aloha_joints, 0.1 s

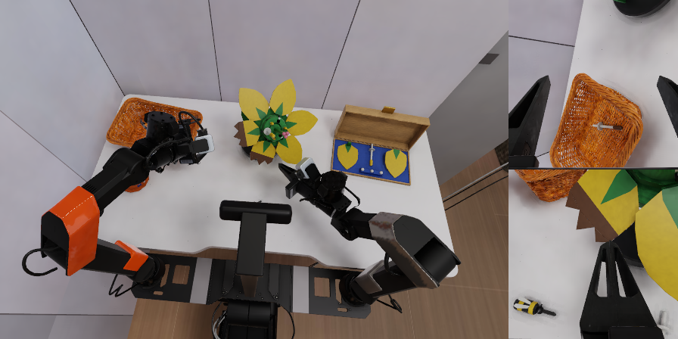R joints 41 89 -28 -51 7 -3, 287 -61 163, 66 73 -20, 74 -67 0, 0. L joints -26 82 -71 20 -1 61, 332 173 219, 72 -37 -59, -69 -24 -69, 88. Camera -106 -4 889, 46 2 -89, 8 -100 1
[-0.458, 1.433, -1.231, 0.358, -0.015, 1.057, 0.91, 0.711, 1.545, -0.482, -0.897, 0.115, -0.061, 0.00]

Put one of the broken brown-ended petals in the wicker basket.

[-0.458, 1.433, -1.232, 0.358, -0.015, 1.057, 0.92, 0.709, 1.540, -0.479, -0.896, 0.114, -0.061, 0.00]
